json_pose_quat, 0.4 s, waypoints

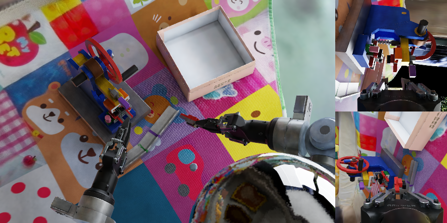R 354 -130 126, 61 63 -48, -33 -34 -88, 10. L 421 25 122, 75 -66 -5, 9 3 100, 29. Camera 33 93 1113, 35 -15 -92, -40 -92 0
{"right": {"position": [0.354, -0.130, 0.126], "rotation": [0.474, -0.797, 0.321, -0.193], "gripper": 0.010}, "left": {"position": [0.421, 0.025, 0.122], "rotation": [0.639, 0.646, 0.327, 0.259], "gripper": 0.029}}

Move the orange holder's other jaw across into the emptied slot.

{"right": {"gripper": 0.000}, "left": {"position": [0.465, 0.005, 0.122], "rotation": [0.639, 0.645, 0.325, 0.265], "gripper": 0.030}}
